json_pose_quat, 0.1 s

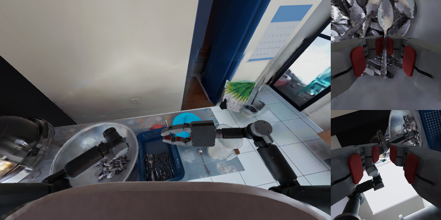R 360 13 371, 7 97 -22, -34 -18 -92, 29. L 358 348 59, 7 22 -97, 35 -92 -18, 17. Base. Head 0 50. Camera 78 0 933, 63 0 -77, 0 -100 0
{"right": {"position": [0.360, 0.013, 0.371], "rotation": [0.621, -0.764, 0.159, 0.081], "gripper": 0.029}, "left": {"position": [0.358, 0.348, 0.059], "rotation": [0.101, -0.978, -0.172, -0.054], "gripper": 0.017}, "base": [0.000, 0.000, 0.000], "head": [0.001, 0.878]}

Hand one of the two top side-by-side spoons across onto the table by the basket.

{"right": {"position": [0.359, 0.013, 0.371], "rotation": [0.621, -0.764, 0.158, 0.080], "gripper": 0.036}, "left": {"position": [0.359, 0.349, 0.059], "rotation": [0.101, -0.978, -0.174, -0.052], "gripper": 0.022}}
